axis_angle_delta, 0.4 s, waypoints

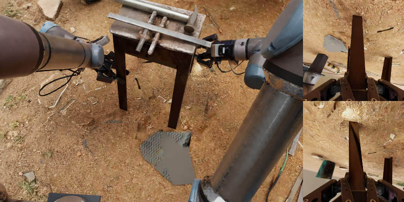R 638 -125 -226, 28 83 -48, -96 23 -18, 40. L 505 144 -216, -26 -83 -48, 96 -19 -20, 41. Camera 80 3 529, 40 4 -92, 5 -100 -2

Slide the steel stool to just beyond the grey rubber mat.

right position: 1.3 0.4 1.4; rotation: -0.02 -0.27 0.96 4.8; gripper: 0.0
left position: -0.7 -0.6 0.8; rotation: -0.20 -0.03 0.98 4.9; gripper: 0.0
